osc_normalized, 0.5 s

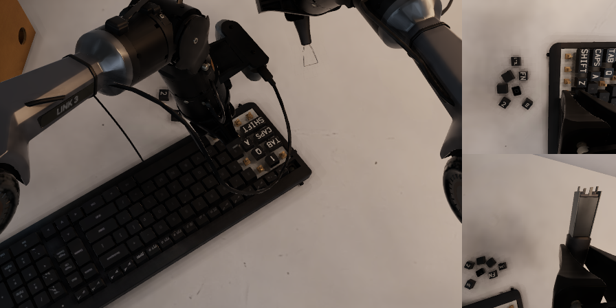R 549 -50 109, 54 19 -82, 34 -94 1, 24. L 383 54 48, 11 -15 -98, -81 -59 1, 14. Camera 21 -1 674, 45 4 -89, 6 -100 -2

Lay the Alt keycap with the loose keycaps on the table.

[0.000, 0.000, 0.000, 0.000, 0.000, 0.000, 1.00, 0.017, 0.038, 0.004, 0.000, 0.000, 0.000, 0.77]
